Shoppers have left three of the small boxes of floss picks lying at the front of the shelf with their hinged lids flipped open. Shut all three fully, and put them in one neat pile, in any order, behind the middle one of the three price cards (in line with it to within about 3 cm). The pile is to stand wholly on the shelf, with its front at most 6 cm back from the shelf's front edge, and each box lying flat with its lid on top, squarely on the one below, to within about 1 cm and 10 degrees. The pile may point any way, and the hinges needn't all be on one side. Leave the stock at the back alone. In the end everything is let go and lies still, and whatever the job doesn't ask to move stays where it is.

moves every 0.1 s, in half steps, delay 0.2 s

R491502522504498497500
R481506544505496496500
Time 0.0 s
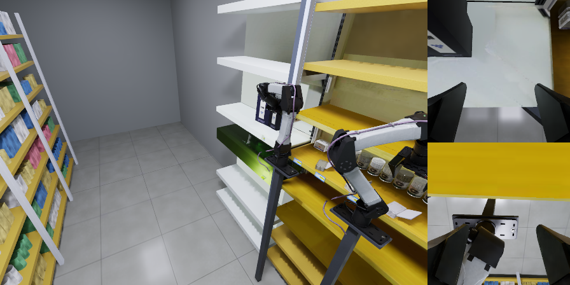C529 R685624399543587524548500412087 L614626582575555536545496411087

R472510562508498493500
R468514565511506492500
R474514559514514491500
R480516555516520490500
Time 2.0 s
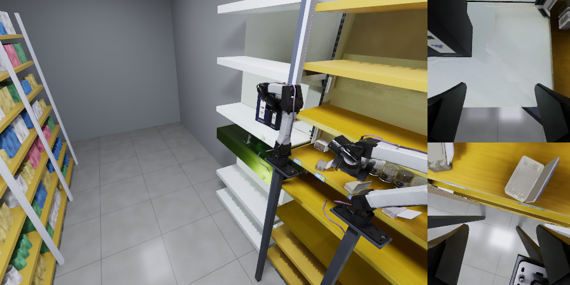C529 R659647444554560560568511428087 L614626582575555536545496411087

R489544578525500486500
R488536584526500489500
R489526580525500491500
R496522586525500495500
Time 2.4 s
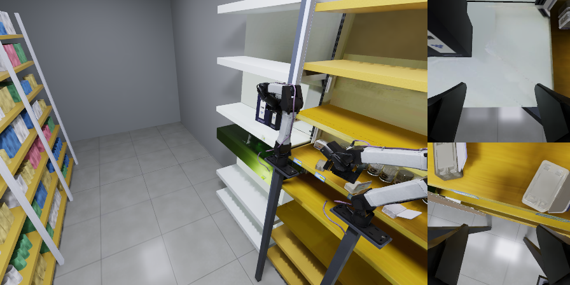C529 R656657453555553564570513429087 L614626582575555536545496411087

R501522589522500496500
R505512577521500500500
R503512576518494500500
R503510572517492502500
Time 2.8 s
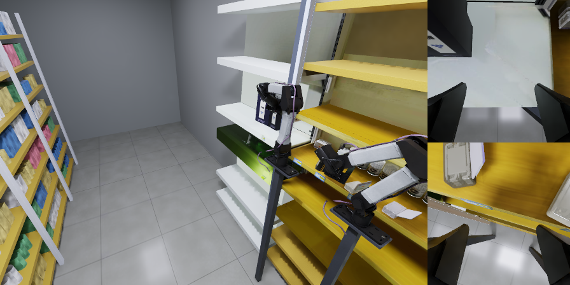C529 R655664464557548567570515430087 L614626582575555536545496411087

R503514563512492502500
R502510556511490501500
R503506547510490503500
R506504539508492502500
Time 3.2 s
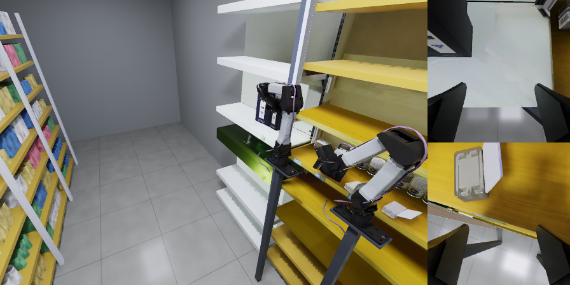C529 R656667474554546571572519433087 L614626582575555536545496411087

R507506531506492501500
R504506522504494500500
R504506518504496500500
R505508516
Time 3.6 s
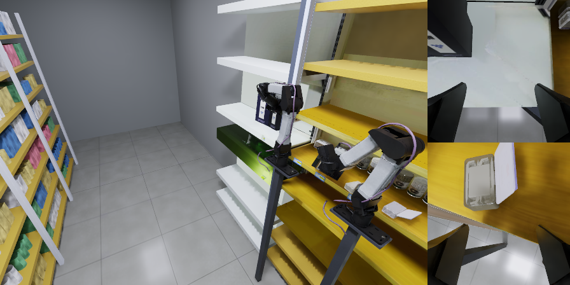C529 R656668479551544574573523436087 L614626582575555536545496411087

R510508516503496499500
R509508518
R508504515
R504504509
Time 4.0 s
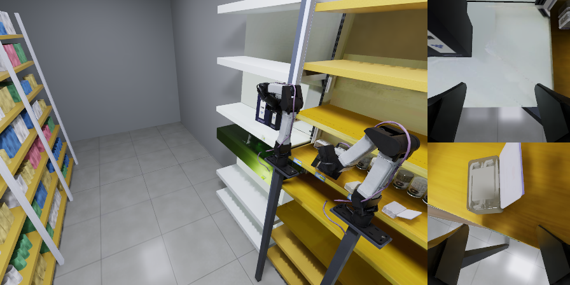C529 R657669481550544575574524437087 L614626582575555536545496411087

R503500506
R504498505
R505500503
R505502503
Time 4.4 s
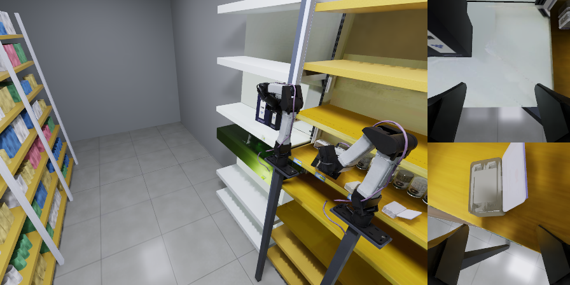C529 R657669482549543576575524438087 L614626582575555536545496411087

R506502501
hold
hold
hold
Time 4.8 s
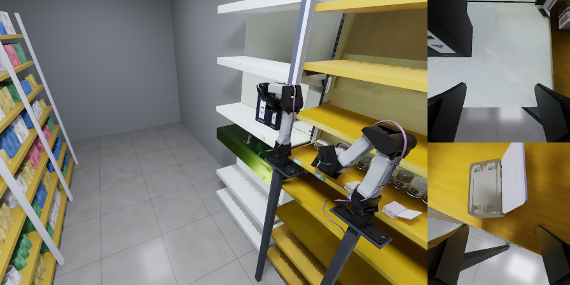C529 R657669482549543576575524438087 L614626582575555536545496411087

hold
hold
R510498516495500504500
R521496534489502508500
R526494554489502508500
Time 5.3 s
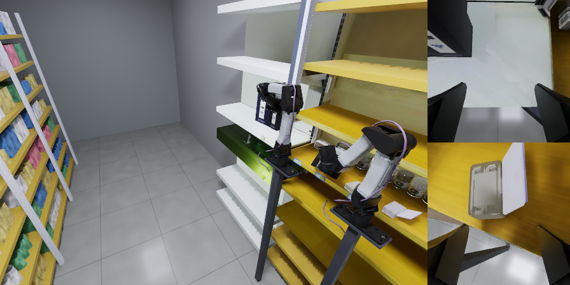C529 R658669483549543576575524438087 L614626582575555536545496411087

R521494568490498506500
R504506552489496503500
R495514536487496502500
R490518519487496502500
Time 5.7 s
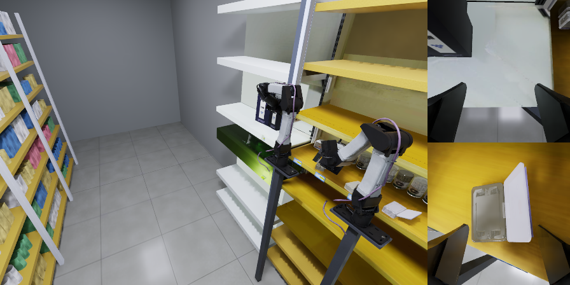C529 R663668492550546573572525435087 L614626582575555536545496411087

R493522510486498504500
R500520500478498491500
R506516497470498480500
R508506493462498469500
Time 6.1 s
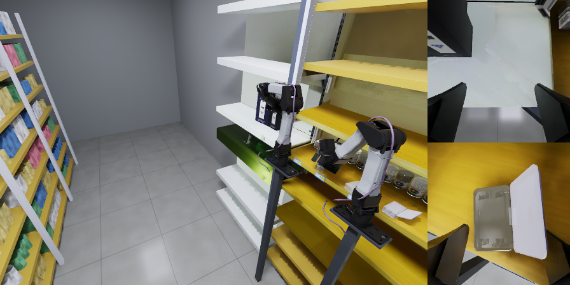C529 R662672494548551571573522435087 L614626582575555536545496411087

R511500488457500462500
R508492484455500456500
R510490481452502454500
R508486480452502454500
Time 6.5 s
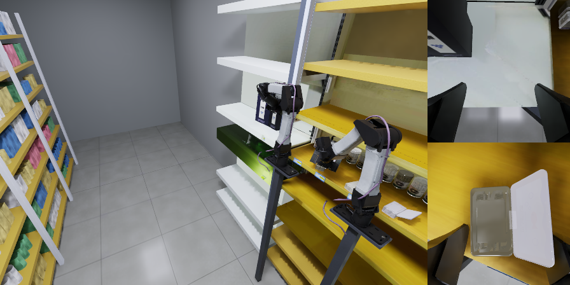C529 R663672495554555564576502435087 L614626582575555536545496411087

R508484481453504457500
R502486483454506458486
R499488486455506461486
R496496486463508472476
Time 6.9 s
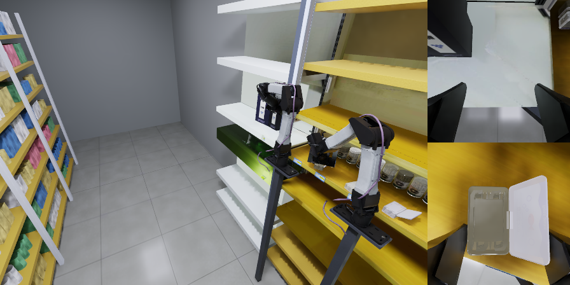C529 R662670496562556555575478437082 L614626582575555536545496411087

R496500486471510482484
R493502487479512489475
R491504491483512493484
R485508499488508496473
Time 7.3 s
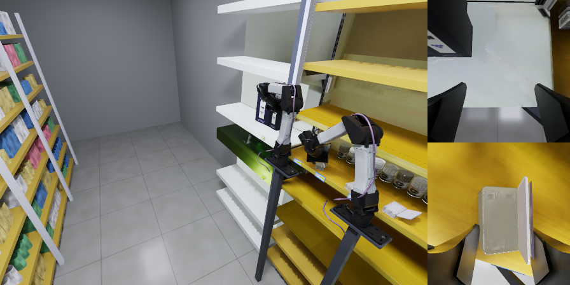C529 R659670499567557547572465440057 L614626582575555536545496411087

R484512505490506497484
R496512482490516497490
R506514458490526497500
R515514438491534500500
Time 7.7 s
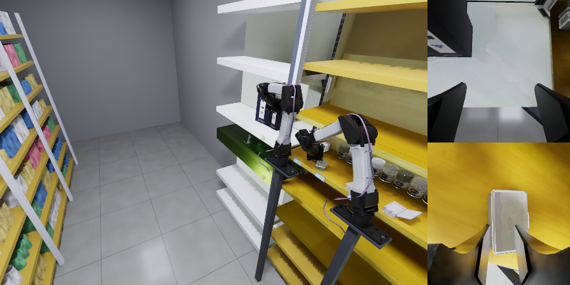C529 R658670501569557544569463438030 L614626582575555536545496411087

R524516424489538499500
R530516414486540497500
R532516409484542496500
R528516420482534495500
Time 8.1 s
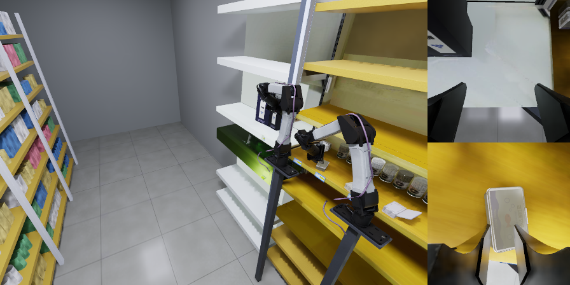C529 R659670498574557536561468427029 L614626582575555536545496411087

R523516435480524494500
R521502448492514503516
R523488451503508511516
R514476444514506516528
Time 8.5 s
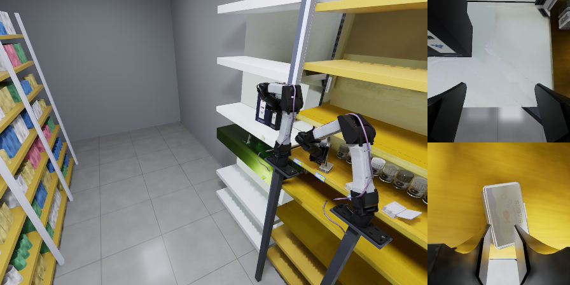C529 R661670493577557528552469420035 L614626582575555536545496411087

R497462449526504523519
R490460443527510517535
R491462432527518512525
R497472433520520506514
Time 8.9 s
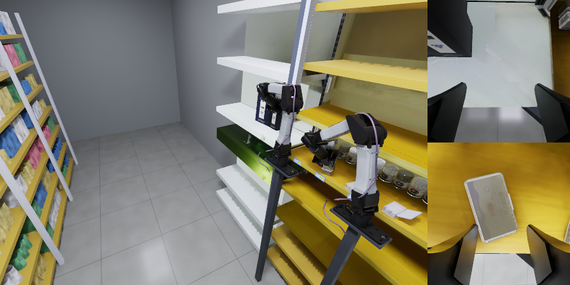C529 R664667484573562530552480417072 L614626582575555536545496411087

R499484420514522503500
R505490405512524499500
R511492397508524497500
R517492394507524495500
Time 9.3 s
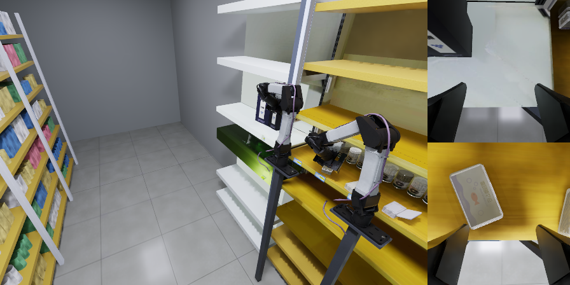C529 R663666475572562531545492411086 L614626582575555536545496411087

R523492397508524493500
R525492396507522490500
R522488419506518489500
R523486431505516487500
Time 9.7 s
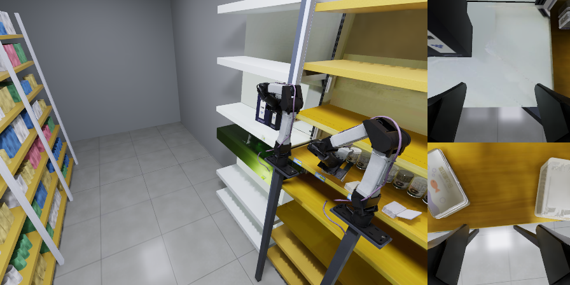C529 R664668461573563526536497407086 L614626582575555536545496411087

R524486438503514486500
R527488435500512487500
R526484441500510487500
R525480448500508487500
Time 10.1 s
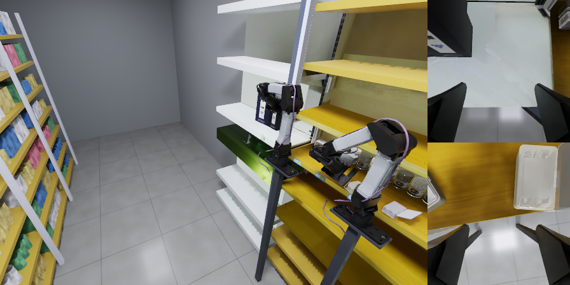C529 R665670454575562523529500404086 L614626582575555536545496411087

R522482453499506486500
R522482455497504485500
R523482456497504485500
R523482456497504485500
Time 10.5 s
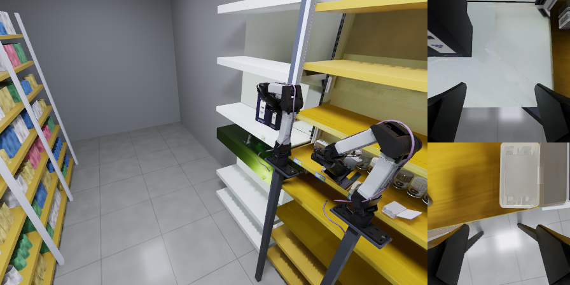C529 R665670451575562522526503404086 L614626582575555536545496411087

R524482458497504485500
R521480464494502486500
R520478470494502486500
R519478472494500486500
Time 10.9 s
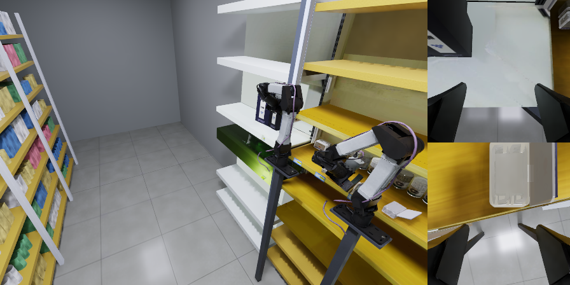C529 R666671448576562521524504403086 L614626582575555536545496411087

R518478474494500486500
R518478474494500486500
R518480474492500485500
R518482474491500486500
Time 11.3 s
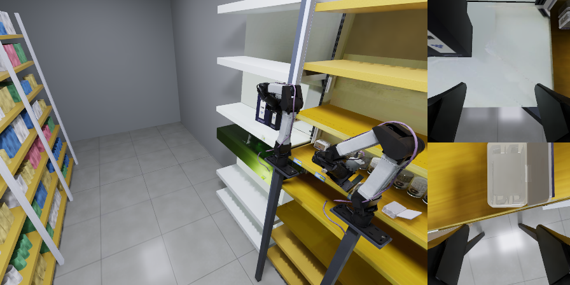C529 R666670447576561522524505403086 L614626582575555536545496411087

R517488477492500489500
R512492481493500492500
R507496486493500496500
R502500492
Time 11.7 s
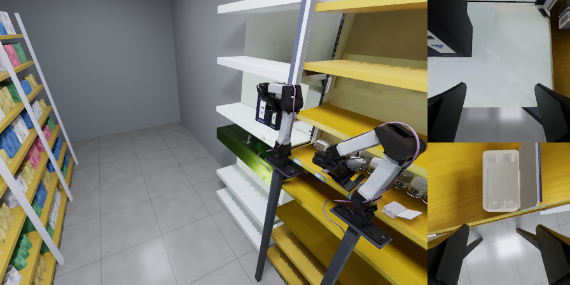C529 R668668445579557521524502403086 L614626582575555536545496411087

hold
hold
hold
hold
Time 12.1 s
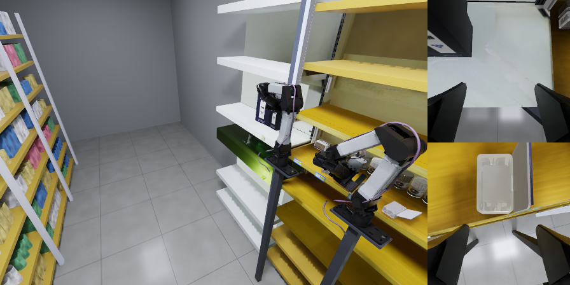C529 R669668444580557520524500403086 L614626582575555536545496411087

R522508518498498499500
R547512536
R542512536
R541506538496492498500
R541502538491488495500
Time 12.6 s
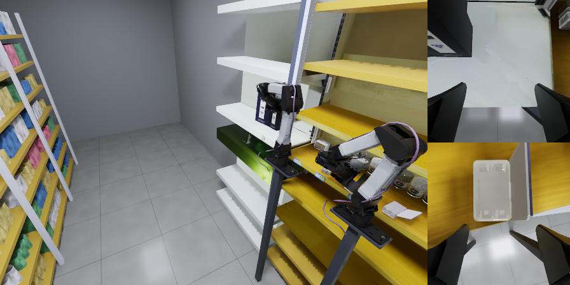C529 R674670444581557514520496402086 L614626582575555536545496411087

R542500524480490494500
R532496512471490491500
R515494510463490489495
R508488515461492488495
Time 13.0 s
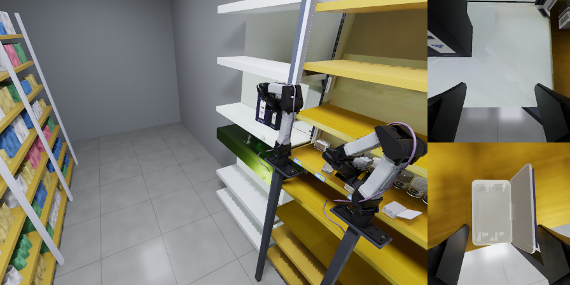C529 R680670445581557511523486404086 L614626582575555536545496411087

R504484518462494487488
R503484515461496488491
R501490519473498491479
R498498521485500494484
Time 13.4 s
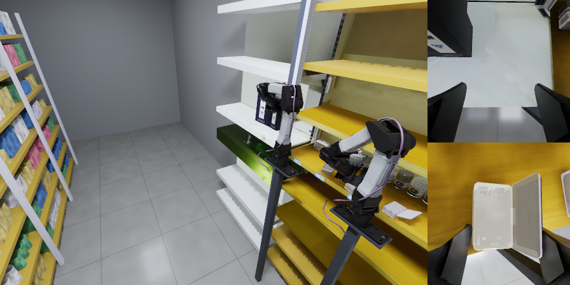C529 R680670448584555503524467409074 L614626582575555536545496411087

R496502525495500497475
R495506531499502497484
R493510535501502498476
R494514533503502499485
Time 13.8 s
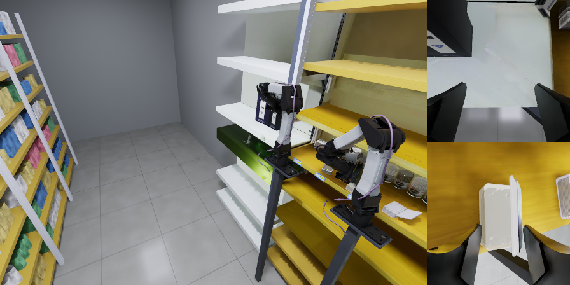C529 R680670450585553499524460411044 L614626582575555536545496411087

R496510525503500499491
R493510521
R496496520520502506515
R500482521533502511515
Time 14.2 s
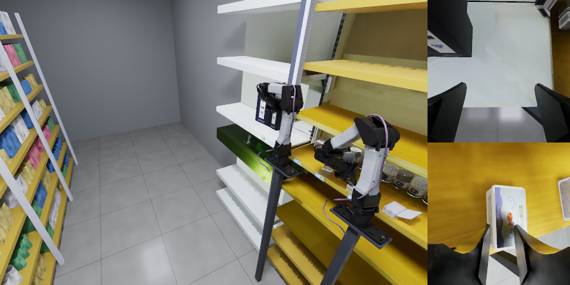C529 R680670452586552498523458412030 L614626582575555536545496411087

R489472512547502513528
R478466504552500516519
R491478479542494520535
R507492461531488523525
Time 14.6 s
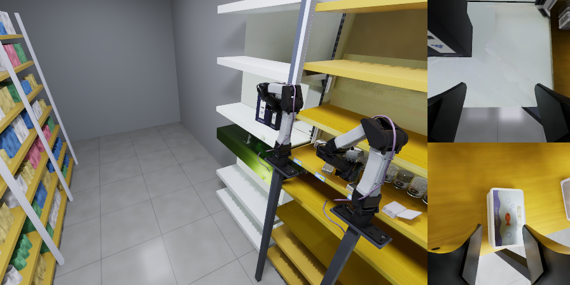C529 R680665451584553506524473407062 L614626582575555536545496411087

R522500446523482526515
R518500474517482520500
R516502479513476518500
R515506476509472518500
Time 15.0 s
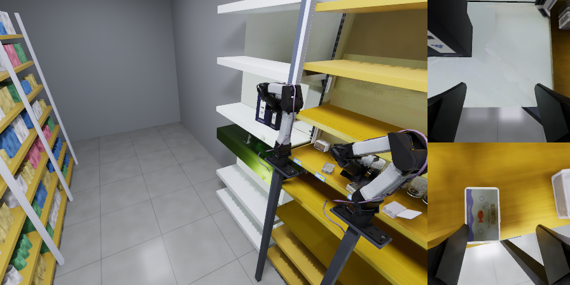C529 R683663439579559516528489405086 L614626582575555536545496411087

R522508455509472521500
R513500480512474515500
R506502480509470514500
R501508471506466514500
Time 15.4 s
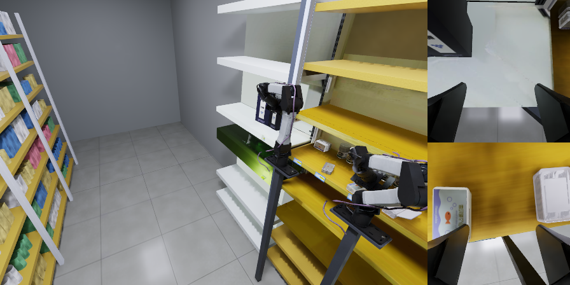C529 R688663428574563522530498405086 L614626582575555536545496411087

R504508459509470514500
R495504461511466513500
R483508468509460514500
R477514474510460515500
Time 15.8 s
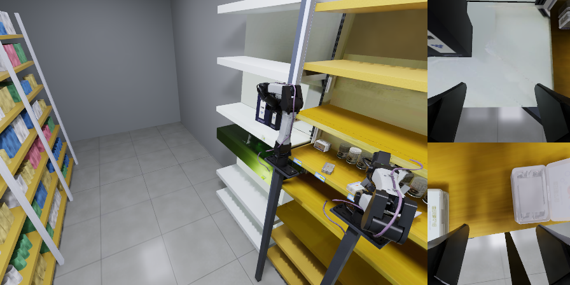C529 R691664417571566525531503405086 L614626582575555536545496411087

R480508487518458509500
R492502498524456501500
R507496504530456491500
R516488522526454484500
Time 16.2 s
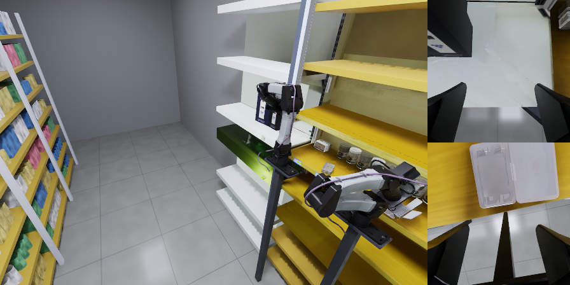C529 R688668404563574522523508403086 L614626582575555536545496411087

R528480524523454474500
R535474519519460465500
R538476500518474466500
R538476497514480469500
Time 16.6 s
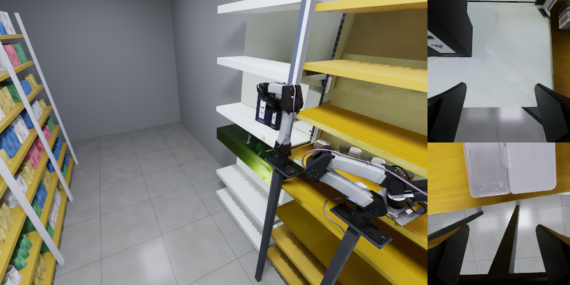C529 R687670402558574535530520407086 L614626582575555536545496411087

R538476500512480468500
R541472495509484466500
R543472491508488468500
R544472485505490469500
